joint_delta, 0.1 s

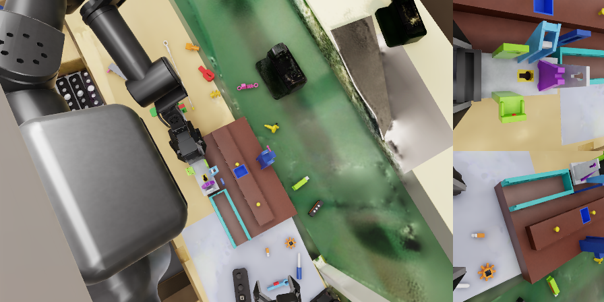R joints 65 -53 -27 -123 -8 9 50, 200 -331 151, 20 55 -81, 94 -34 0, 83. L joints -50 64 -108 -133 24 37 -10, 167 115 87, -2 -49 -87, -100 5 0, 56. Camera 192 -67 973, 8 16 -98, 88 -48 0

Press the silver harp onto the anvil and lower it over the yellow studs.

R500500500500500500500499 L504499497508496492501487
